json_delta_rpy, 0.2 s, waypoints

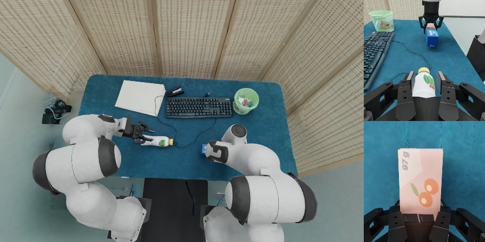R 381 -246 51, -2 1 -100, -100 -8 2, 47. L 399 180 138, 1 -90 -44, -100 -3 3, 38. Camera 65 -10 1181, 39 2 -92, 10 -99 2

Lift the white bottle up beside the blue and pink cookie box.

{"right": {"position": {"x": 0.9, "y": 1.3, "z": -17.3}, "rotation": {"roll": -0.3, "pitch": -0.7, "yaw": -1.5}}, "left": {"position": {"x": -5.4, "y": -10.2, "z": 11.5}, "rotation": {"roll": 13.8, "pitch": -1.1, "yaw": 0.3}, "grip": 0.92}}
